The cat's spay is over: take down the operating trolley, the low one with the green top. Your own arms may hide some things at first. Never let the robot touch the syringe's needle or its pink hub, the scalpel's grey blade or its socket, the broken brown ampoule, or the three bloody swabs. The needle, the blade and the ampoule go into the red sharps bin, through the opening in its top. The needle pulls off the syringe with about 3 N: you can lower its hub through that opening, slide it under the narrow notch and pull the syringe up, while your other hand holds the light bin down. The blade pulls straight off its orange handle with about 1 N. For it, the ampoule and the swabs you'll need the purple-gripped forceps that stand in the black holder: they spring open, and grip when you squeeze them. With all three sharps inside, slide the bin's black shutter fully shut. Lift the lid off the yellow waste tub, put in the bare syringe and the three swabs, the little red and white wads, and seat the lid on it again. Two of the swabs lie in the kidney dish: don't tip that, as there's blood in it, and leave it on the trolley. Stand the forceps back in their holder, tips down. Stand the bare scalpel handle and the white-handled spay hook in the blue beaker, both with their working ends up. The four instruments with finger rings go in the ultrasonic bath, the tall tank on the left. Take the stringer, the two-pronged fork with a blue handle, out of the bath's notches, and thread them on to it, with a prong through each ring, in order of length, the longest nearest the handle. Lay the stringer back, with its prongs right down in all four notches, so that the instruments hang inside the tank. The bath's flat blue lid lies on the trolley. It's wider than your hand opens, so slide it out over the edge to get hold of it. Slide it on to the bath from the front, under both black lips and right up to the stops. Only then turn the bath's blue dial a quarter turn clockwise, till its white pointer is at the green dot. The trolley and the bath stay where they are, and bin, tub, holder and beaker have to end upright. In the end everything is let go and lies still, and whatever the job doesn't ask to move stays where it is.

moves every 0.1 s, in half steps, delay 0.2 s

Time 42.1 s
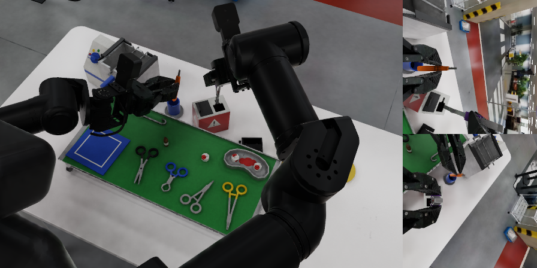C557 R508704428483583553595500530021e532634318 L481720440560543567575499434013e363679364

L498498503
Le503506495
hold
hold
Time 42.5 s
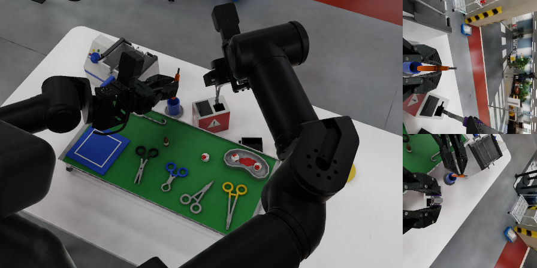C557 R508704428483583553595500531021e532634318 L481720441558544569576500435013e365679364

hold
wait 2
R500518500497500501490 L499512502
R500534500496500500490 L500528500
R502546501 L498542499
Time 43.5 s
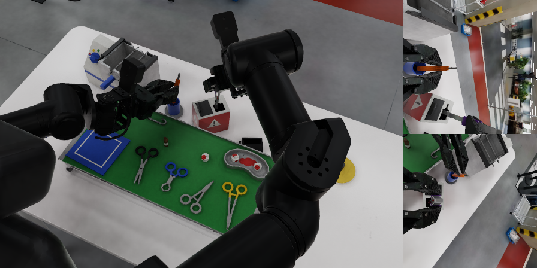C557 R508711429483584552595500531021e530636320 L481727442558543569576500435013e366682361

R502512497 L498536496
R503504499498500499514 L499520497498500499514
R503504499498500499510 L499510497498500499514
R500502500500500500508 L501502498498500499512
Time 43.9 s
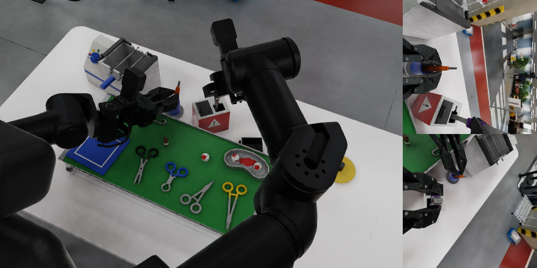C557 R508715428483584551595500531022e529638319 L480734441558544569576500435013e367683360

L500502500500498500505
hold
hold
hold
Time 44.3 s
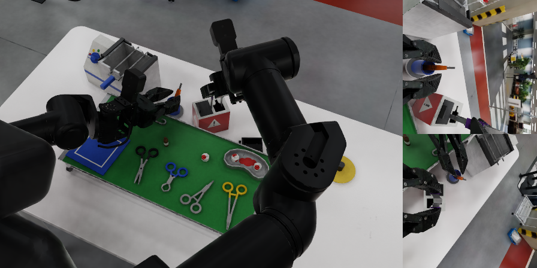C557 R508716428483584551595500531032e529638320 L480734441558544569577499436024e368684359

hold
hold
hold
R500480500 L487488487
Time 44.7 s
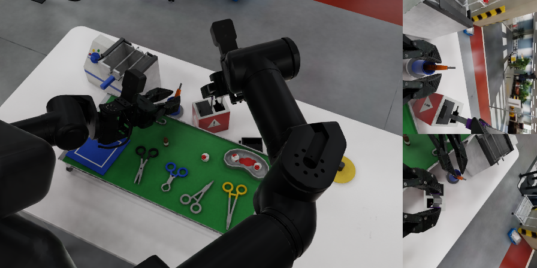C557 R508716428483584551595500531032e529638320 L480734441558544569577500436025e367684359

R500458500 L476474474
R482448491500504500500 L462466458495500504505
R464452478500506500500 L456460449490500505505
R428474453502510501500 L443464448478494512500
R408490436502516501500 L433474449469490521500
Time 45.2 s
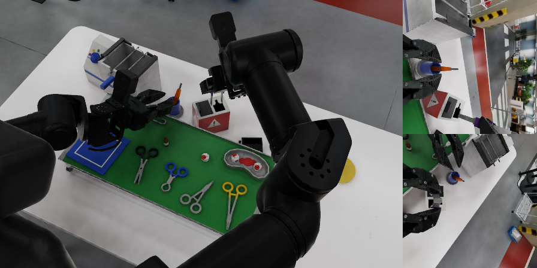C557 R506709427485585551596500528032e530637319 L474730435556547568577499437027e361683359

R392504424500514504500 L429472452464488525500
R394500428501514503500e482584475 L423472457460486527500
R408502439501514503500e477576481 L424472460460484527500
R409502449500510504500 L426474464460484527500e526488523
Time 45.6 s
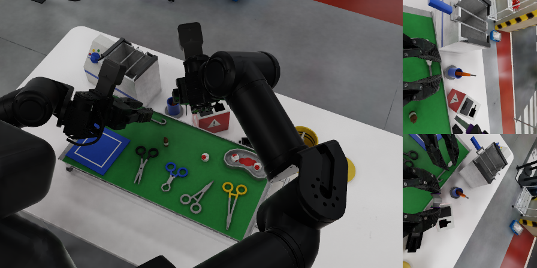C557 R490706414493584553599499516032e531646314 L459727423541572557583497444029e355679361

R438500464501506503500 L435482467462486524500e517478529
R455498475501502503500 L445484475469488521500
R480500487 L458490484479492515500
R488500497 L473494490487494511500
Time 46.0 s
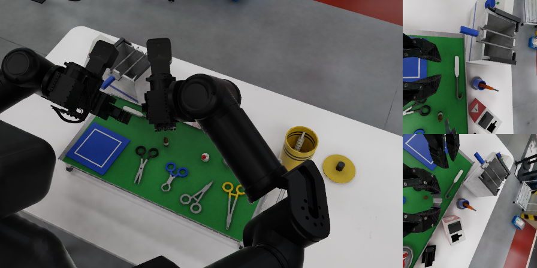C557 R477707405496584554600499508032e528657311 L444723414520591535589498454029e358675366

R493500500 L483498497496498507500e482462526
R493498500 L493498503
R496498500
R496500500
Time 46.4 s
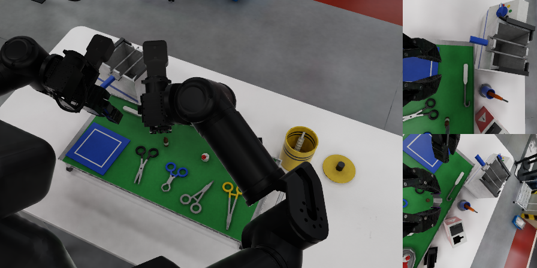C557 R475707404496584554600500508032e528658311 L439723412513595528591500458029e355668372

R496500500
R496500500
hold
hold
hold
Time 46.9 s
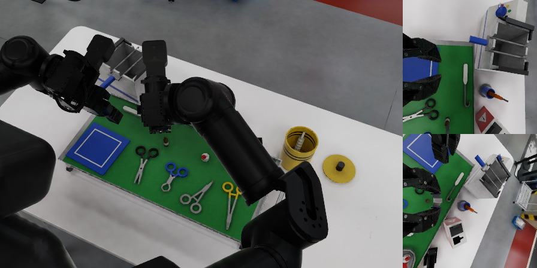C557 R475707404496584554600500508032e528658310 L439722412513595528590500457029e355668372

R499518494 L502522501
R498536487 L502546504
R502546482 L500556500
R505544484 L500552500e496490507
R506536487 L500540500e493482512
R505530489 L492528505
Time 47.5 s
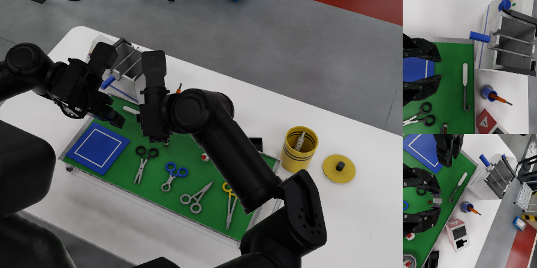C557 R474713403495584554600500509032e527661308 L440730413514595528590499457029e355669371

R504518493500500500467 L497514501
R505508496500500500467 L498506499
R506502499498500499474 L498506499
R506502499498502499476 L498506499e499490506
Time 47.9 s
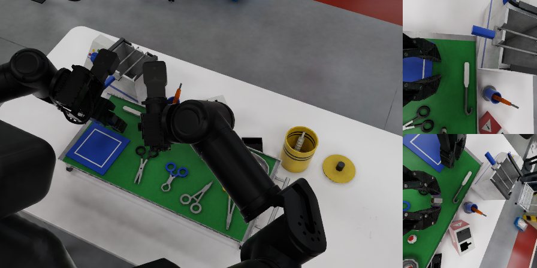C557 R474717401495584554600500509025e528663306 L440734413514595528590500457029e354667372

R507502500498502499476 L498506499e499490506
R503502499500500500476 L497506498
L497506498
L497506498
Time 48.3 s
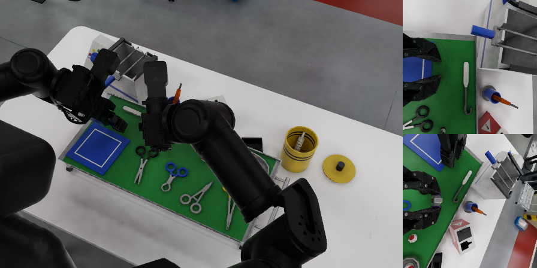C557 R474717401495584554600500508024e528663306 L440734413514595529590500457029e354666373

L497506498
L497506498
R503480499 L492502490
R503460499 L488500481
R504438509 L488500474
R508430514 L489500472
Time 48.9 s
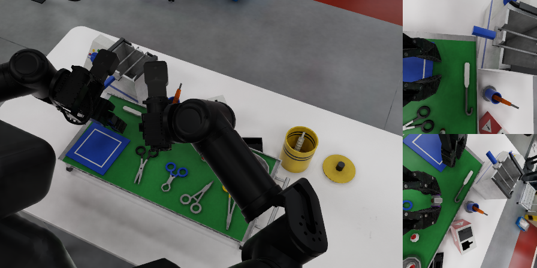C557 R475716400495585553600500508024e528662306 L440734412513595529590500457029e353666373

R533442534503494499490 L487500471e476484501
R558456554503488499490 L486500473e475480503
R590470572503488499490 L486500473
R599476580503486499490 L489500472
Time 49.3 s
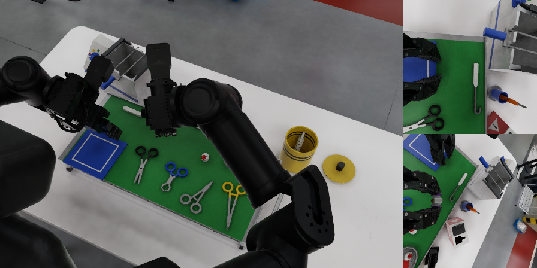C557 R478706403493585552599501513024e530656310 L437734407513595528591500458029e349665372

R603492577501488498490 L489502472
R595502575501488498490 L488502474
R573512561501488498490 L493500484e488484504
R564512553501490498490 L496500495e494480510
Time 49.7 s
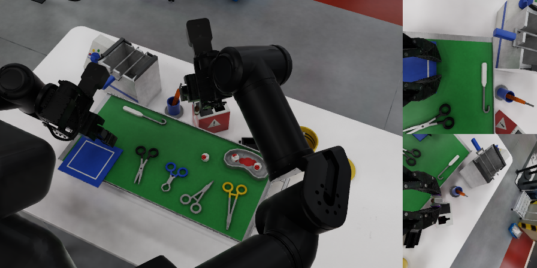C557 R497705418487584552597501523024e532645314 L435734402513595528590500457029e346664371

R541510537501492498490 L498500499
R530504528501494498490
R509500515
R502496508
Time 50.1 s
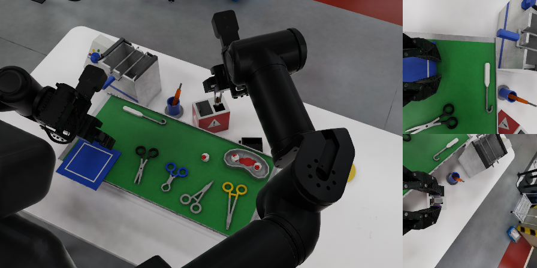C557 R509708427484584551595501530024e531638318 L434734401513595528590500457029e344662371

R495494504
R494494506
R494494506
R494494506
R496494502
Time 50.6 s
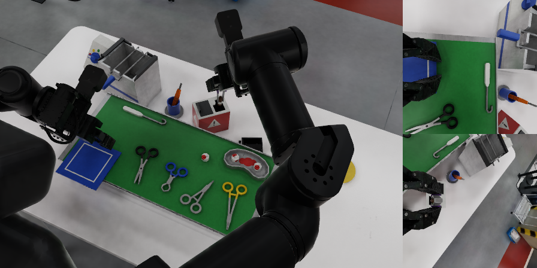C557 R510708428483584551595500531024e530637319 L434734401513595528590500457029e344661371

hold
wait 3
R501516498
R500534496498502499490
R501548494
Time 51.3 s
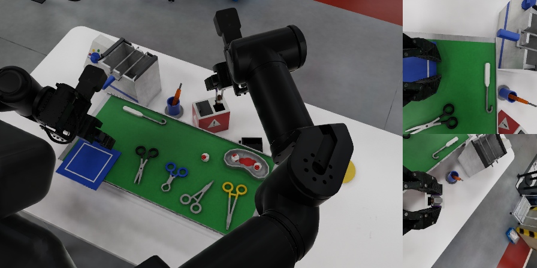C557 R509708428483584552595500531024e530638319 L434734401513595528590500457029e344661371

R500546496
R499528497
R499512497
R498504499500500500514
